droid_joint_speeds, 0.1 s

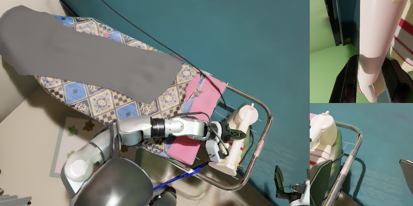R joints -41 -72 -4 33 38 29 64, 364 -328 136, 77 44 -46, 48 -87 -2, 81. L joints -81 7 -56 41 44 -9 -23, 382 -166 68, 50 -76 -41, -7 44 -89, 26. Camera 127 -18 892, 21 16 -97, 60 -80 0

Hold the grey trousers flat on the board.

[0.00, 0.00, 0.00, 0.00, 0.00, 0.00, 0.00, 0.00, -0.02, 0.01, -0.02, -0.06, 0.01, 0.08, 0.08, 0.39]
